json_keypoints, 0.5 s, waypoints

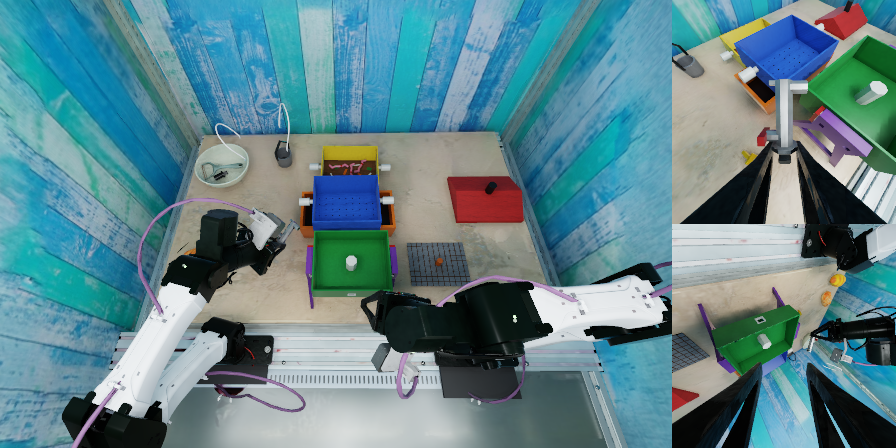R 48 -36 268, 40 55 -73, -8 81 58, 42. L 222 183 174, 53 -52 -66, -68 -74 3, 24. Camera -108 22 852, 49 3 -87, 1 -100 -2
{"right": {"points": [-0.5, -102.4, 355.5, 49.9, -61.3, 250.0, 45.1, -10.6, 285.8]}, "left": {"points": [158.2, 245.7, 253.5, 207.5, 166.9, 174.5, 237.1, 199.1, 173.0]}}

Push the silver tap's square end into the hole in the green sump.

{"right": {"points": [-0.5, -102.5, 354.7, 49.9, -61.7, 249.2, 45.2, -11.3, 284.4]}, "left": {"points": [151.1, 214.5, 256.5, 189.2, 122.2, 189.2, 207.6, 129.0, 193.3]}}
